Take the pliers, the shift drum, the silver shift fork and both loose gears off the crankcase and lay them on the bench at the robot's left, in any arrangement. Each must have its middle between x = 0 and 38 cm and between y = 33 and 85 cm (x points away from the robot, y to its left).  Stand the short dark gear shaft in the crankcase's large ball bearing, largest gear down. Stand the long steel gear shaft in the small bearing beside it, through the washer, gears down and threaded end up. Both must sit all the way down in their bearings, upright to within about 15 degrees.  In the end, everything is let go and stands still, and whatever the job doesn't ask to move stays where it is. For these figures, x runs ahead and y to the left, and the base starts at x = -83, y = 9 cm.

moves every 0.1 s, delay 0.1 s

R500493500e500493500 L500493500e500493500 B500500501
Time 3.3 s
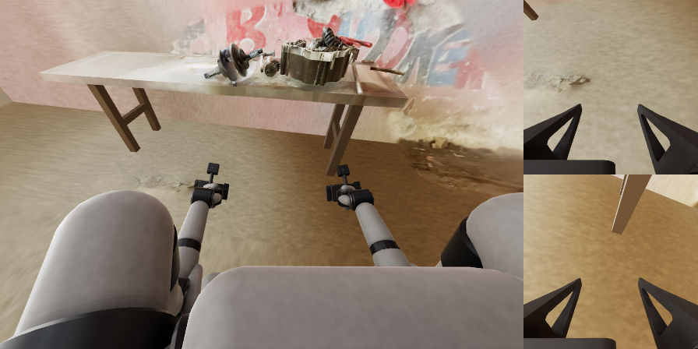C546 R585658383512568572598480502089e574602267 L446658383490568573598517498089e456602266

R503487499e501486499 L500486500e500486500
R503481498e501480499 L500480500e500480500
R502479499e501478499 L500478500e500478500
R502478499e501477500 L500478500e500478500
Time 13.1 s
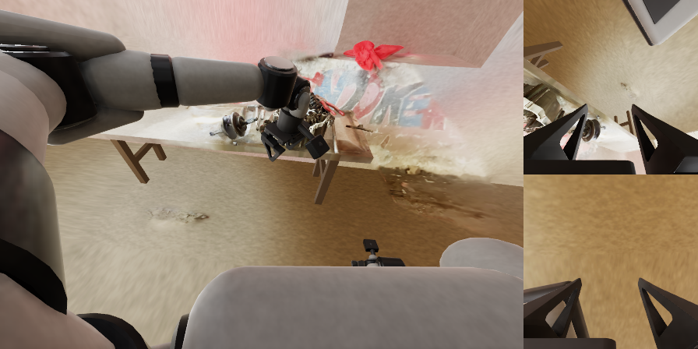C546 R606700308520595524598483486089e574610231 L514585352488598513428500430070e443519298

B518502492
B519501492
B519501491
B519501491
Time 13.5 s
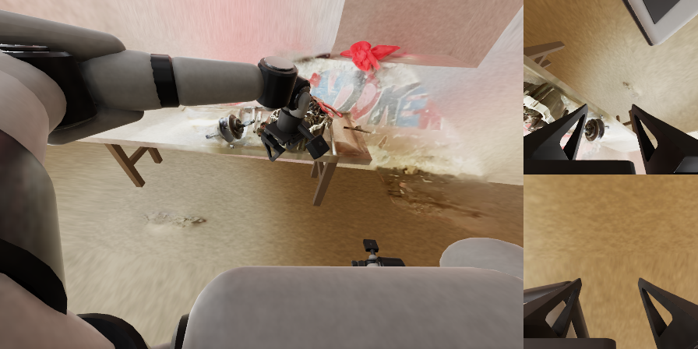C546 R603694309520595524598483486089e572604231 L511579353488598513428500431070e441513299

B519501491
B519501491
B519501492
B519501492
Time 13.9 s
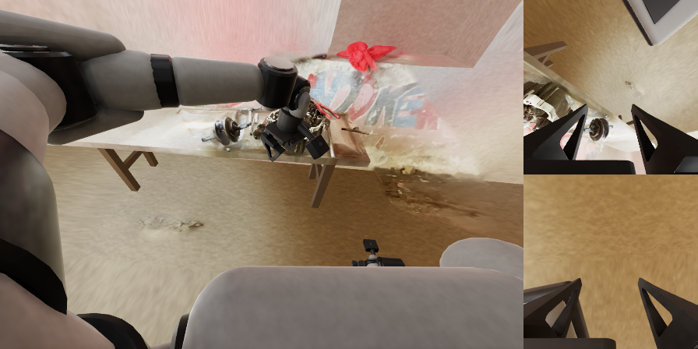C546 R606694309520595524597483485089e575603232 L515579354488598513428500431070e444512300

B518501491
B518501491
B518501491
B519501491
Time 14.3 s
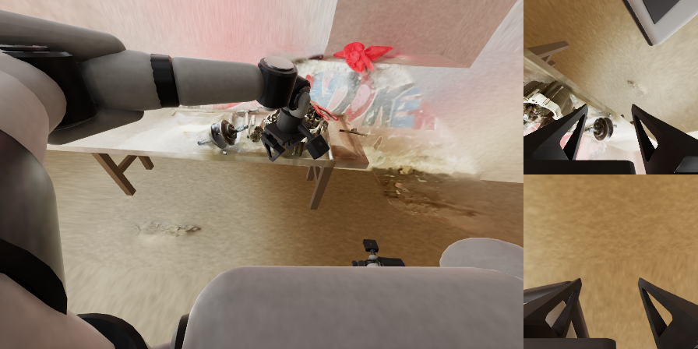C546 R605700306520595524598483486089e574609228 L513585350488598513428500430070e443518295

B519500491
B519500491
B519500492
B519500492
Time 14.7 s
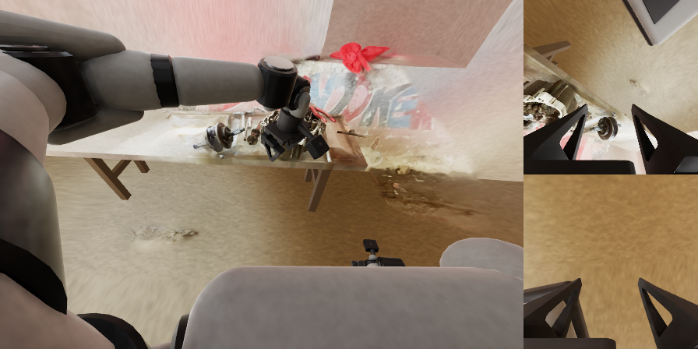C546 R606699308520595524598483486089e575609231 L514584352488598513428500430070e444518298

B519500492
B519500491
B518500491
B518500491
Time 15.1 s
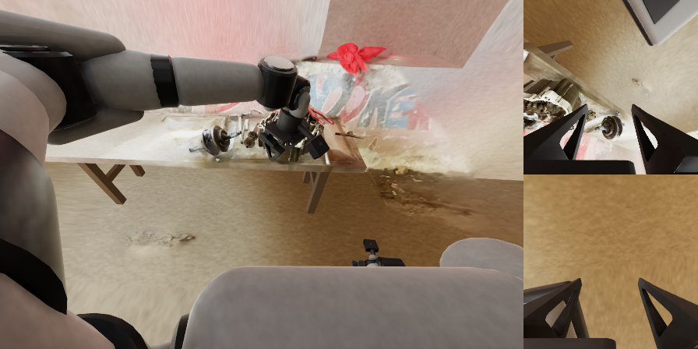C546 R601700310520595524598483486089e570610233 L510585354488598513428500431070e439519300

B518500491
B519500491
B519500491
B519500491
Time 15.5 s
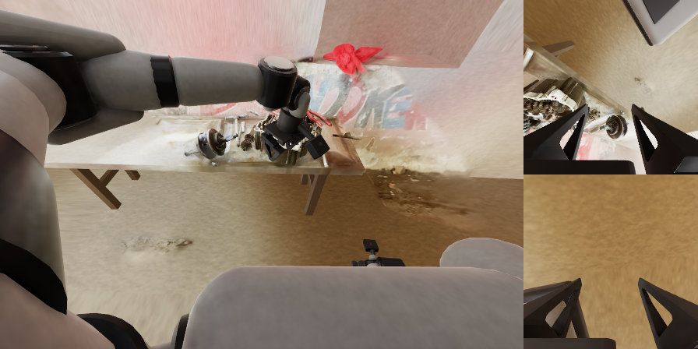C546 R605698306520595524597483485089e573608229 L513583351488598513427500431070e443517298

B519500492
B519501492
B519501491
B519500491
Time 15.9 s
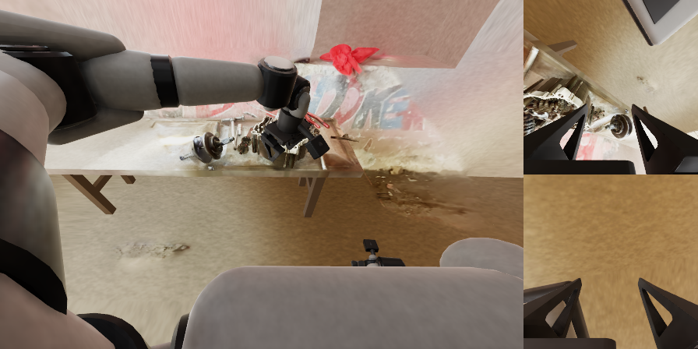C546 R605696308520595524597483485089e574606231 L513581353488598513428500431070e443515299

B519500491
B519500491
B519500492
B518500492
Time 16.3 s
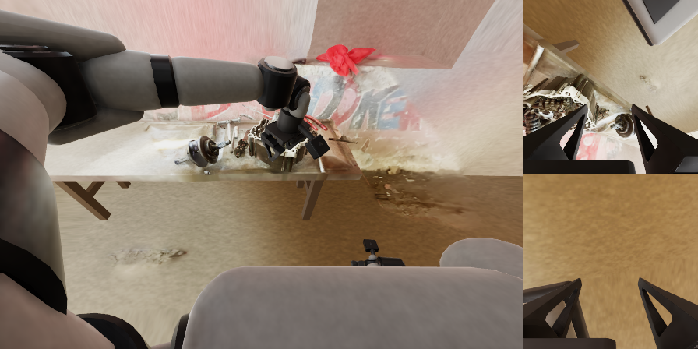C546 R602697305520595524598483486089e571607228 L510582349488598513428500430070e440516295

B518500491
B518500491
B519500491
B519500491
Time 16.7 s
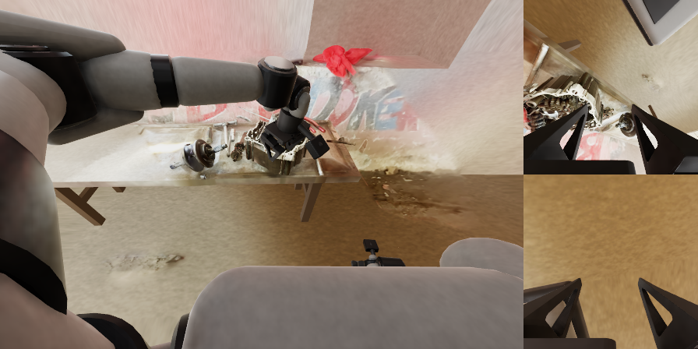C546 R603700304520595524597483485089e572610227 L512585349488598513428500431070e441519295

B519500491
B519500491
B519500492
B519500492
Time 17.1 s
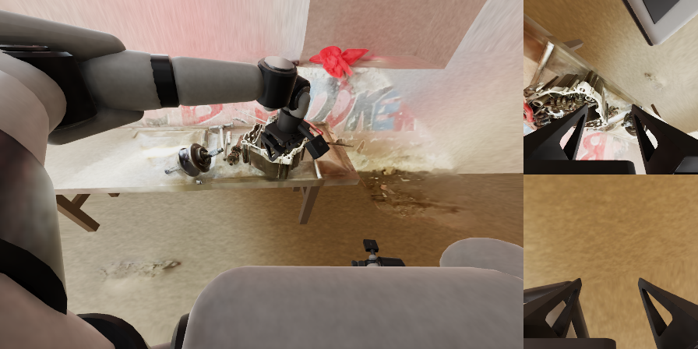C546 R602696306520595524598483487089e571606228 L510581350488598513429500430070e440515295

B519500491
B519501491
B519501491
B519501491
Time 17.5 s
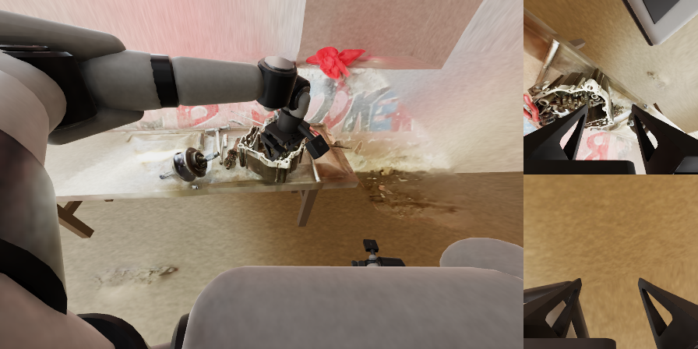C546 R607699310520595524597483485089e575609233 L516584355488598513428500431070e445518301

B519500492
B519500491
B518500491
B518500491
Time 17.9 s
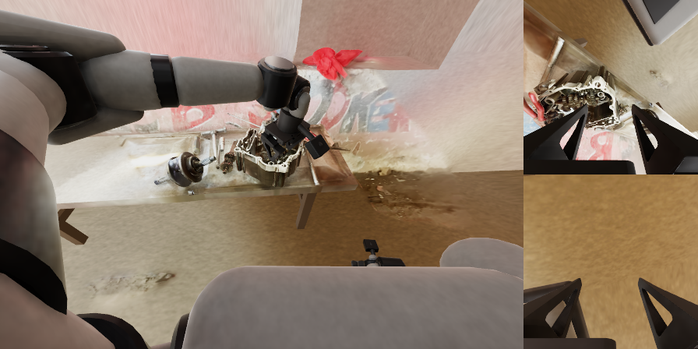C546 R605700305520595524597483485089e573610228 L514585350488598513428500431070e443519297

B518500491
B519500492
B519500492
B519500491
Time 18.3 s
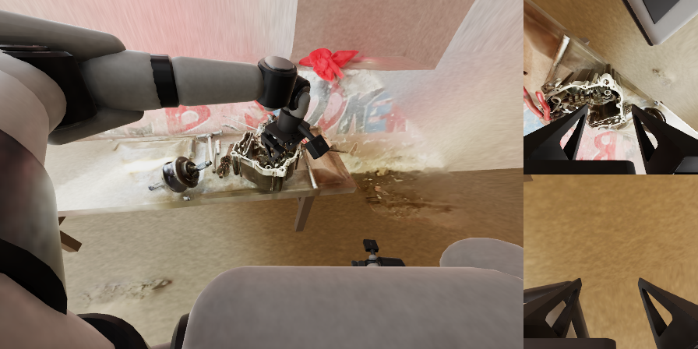C546 R605698304520595524598483486089e574608227 L512583348488598513429500430070e443517294

B519500491
B519500491
B519500491
B519500491
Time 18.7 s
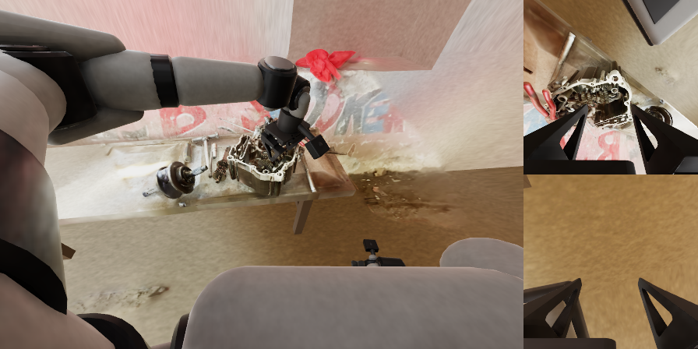C546 R610700304520595524598483486089e579610226 L517585347488598513429500430070e448519293

B519500491
B519500491
B519500492
B519501492
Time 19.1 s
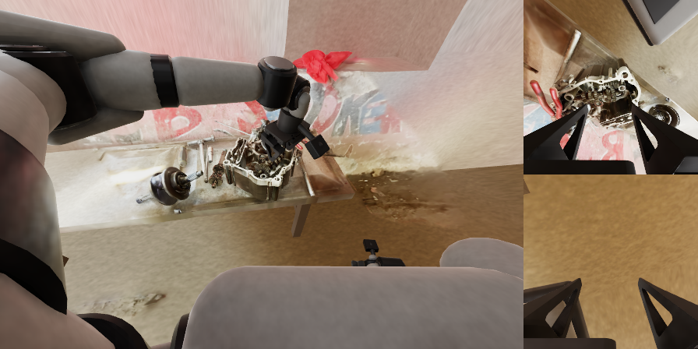C546 R604699309520595524598483486089e573609232 L512584354488598513428500430070e442518299

B519501491
B519501491
B519500491
B519500491
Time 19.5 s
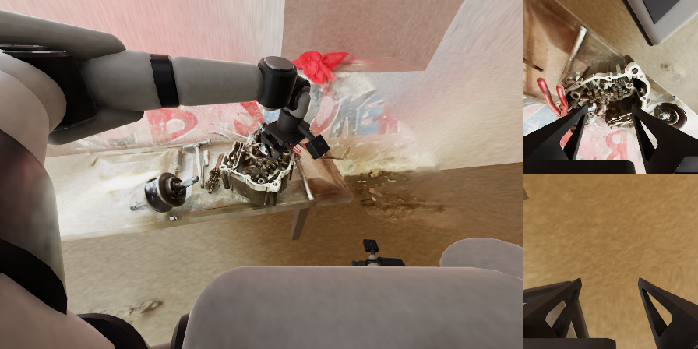C546 R607701306520595524598483486089e576610229 L515586351488598513428500431070e445519296

B519500492
B519500492
B519500491
B518500491
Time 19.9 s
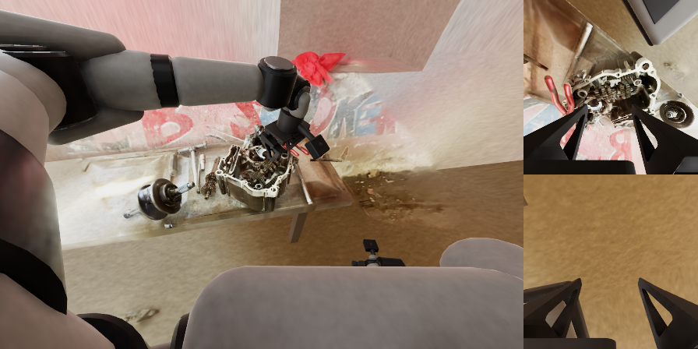C546 R606701311520595524597483485089e575610234 L515586356488598513428500431070e444519301

B518500491
B518500491
B519500491
B519500492
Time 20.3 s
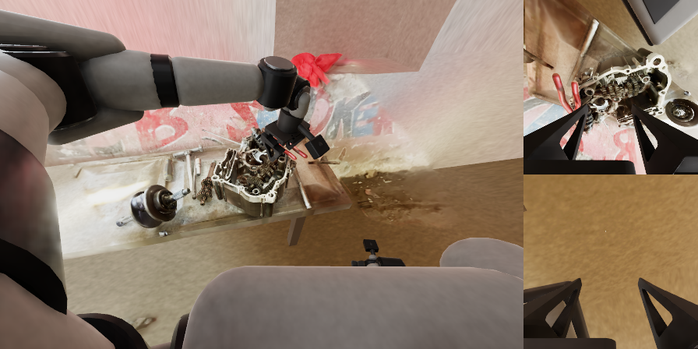C546 R609700311520595524598483486089e579609234 L517585355488598513429500430070e447518300

B519501492
B519501491
B519501491
B519500491
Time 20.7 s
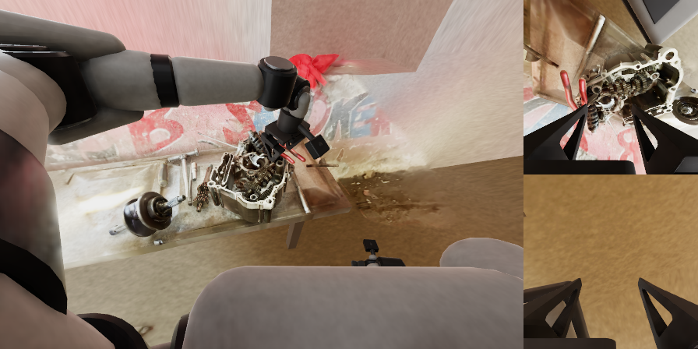C546 R604695306520595524598483486089e572605229 L512580350488598513428500431070e441514296

B519500491
B519500492
B519500491
B519500491
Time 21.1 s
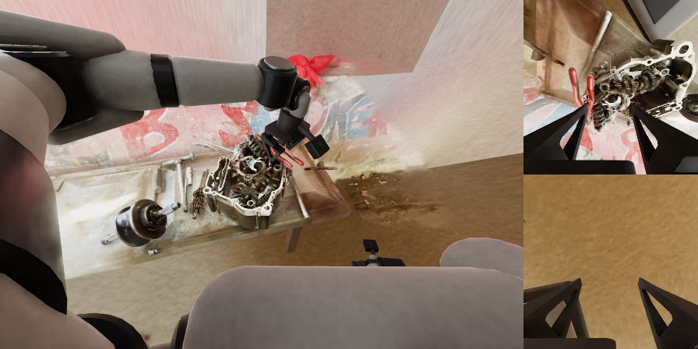C546 R606697309520595524598483487089e576607232 L514582353488598513429500430070e444516297

B519500491
B519500491
B519500492
B519500492
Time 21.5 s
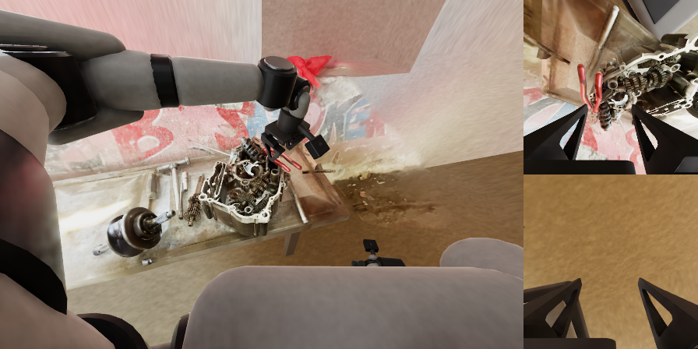C546 R603701307520595524597483485089e571610230 L511586352488598513428500431070e441519298

B519501491
B519501491
B519501491
B519500491
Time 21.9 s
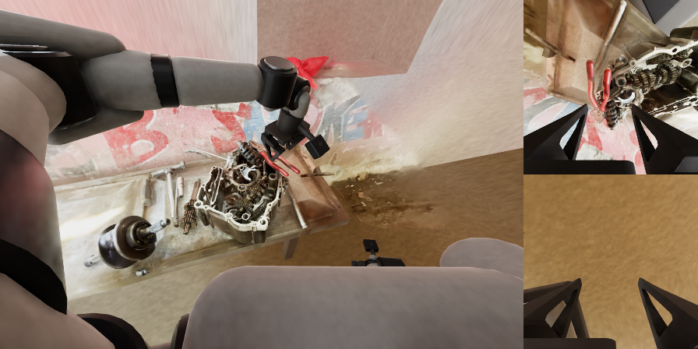C546 R606698308520595524597483485089e574608231 L514583353488598513428500431070e444517299

B519500492
B519500492
B519500491
B514500494
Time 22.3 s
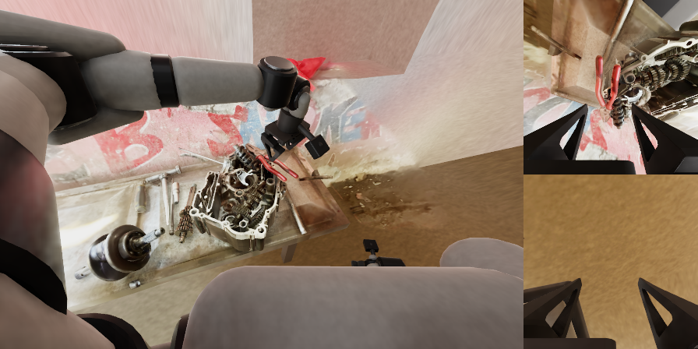C546 R604698308520595524598483486089e573608230 L512583352488598513428500430070e442517297

B509500496
hold
hold
hold
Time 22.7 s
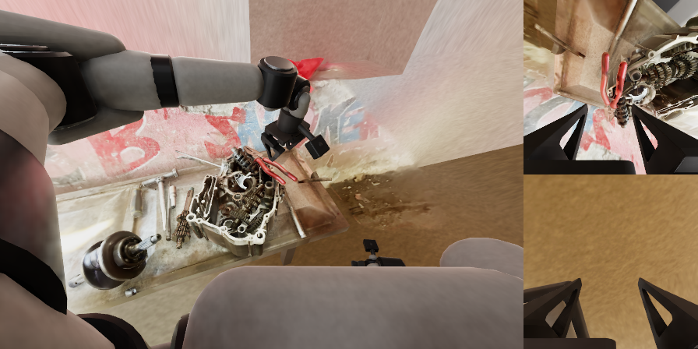C546 R602701307520595524598483486089e571610230 L511586351488598513428500431070e440519297

hold
L494512504504502503500
L489524508507503506500
L490525507507503506500
L496519506505502503500e506498502
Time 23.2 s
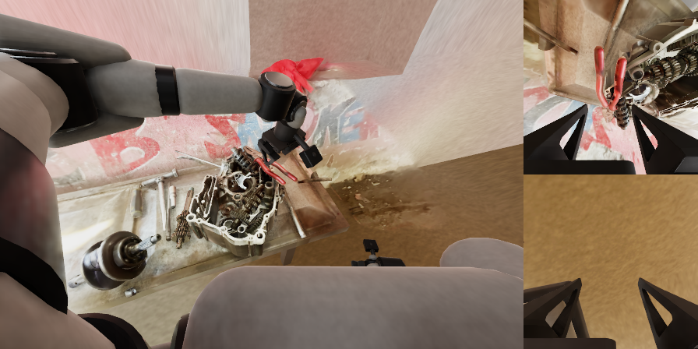C546 R602701307520595524598483486089e571610230 L507593352482597519426499433070e441520297

L499516505504502501500e507497502
L499513505503501501500
L501507504
L501507503
